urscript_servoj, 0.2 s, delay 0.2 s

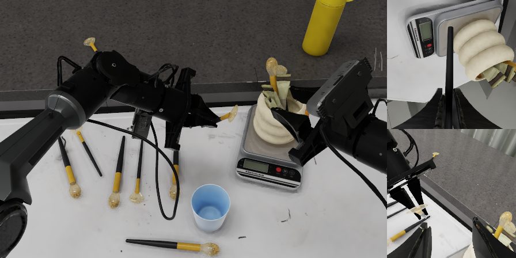R joints 3 69 -49 76 32 -100, 350 -161 301, 75 57 -34, 65 -72 23, 37. L joints -25 121 -105 -52 57 -74, 415 -51 181, 10 -76 -65, 88 -23 41, 6. Camera 8 -8 717, 59 -2 -81, -4 -100 0
servoj([0.0594, 1.2084, -0.8491, 1.3235, 0.5569, -1.7400]) # right
rq_move(159) # right
servoj([-0.4366, 2.1042, -1.8331, -0.9125, 0.9964, -1.2846]) # left
rq_move(239) # left

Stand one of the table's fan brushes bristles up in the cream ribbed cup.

servoj([0.0795, 1.1853, -0.8376, 1.4164, 0.6543, -1.8070]) # right
servoj([-0.4546, 2.0558, -1.8244, -1.0987, 1.0600, -1.3155]) # left
rq_move(255) # left
